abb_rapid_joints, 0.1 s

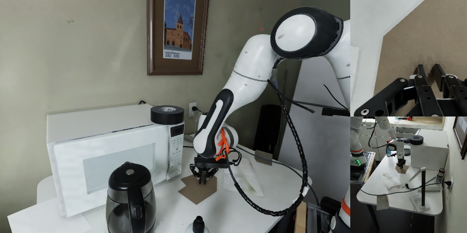R joints 4 29 -12 -136 15 165 31, 494 -92 15, 2 -1 -100, 79 61 2, 20. Camera 191 545 551, 58 -76 -30, -79 -61 4
MoveAbsJ [4.2,28.6,-12.0,-135.6,14.8,165.3,31.3], vmax, fine, tool0;
g_MoveTo 20.3;

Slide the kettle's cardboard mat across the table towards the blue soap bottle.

MoveAbsJ [6.2,29.7,-11.2,-137.6,16.1,166.8,33.5], vmax, fine, tool0;
g_MoveTo 20.0;
